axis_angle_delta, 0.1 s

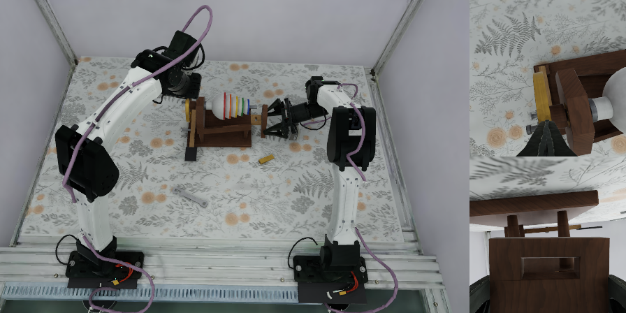R 441 -137 74, -5 90 -43, -100 -3 7, 72. L 442 103 223, 52 -8 -85, -16 -99 0, 0. Camera -188 -18 956, 49 -2 -87, 1 -100 3

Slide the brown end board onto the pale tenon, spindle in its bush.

right position: 0.3 -0.6 2.7; rotation: -0.82 -0.53 -0.22 8.5; gripper: 4.4
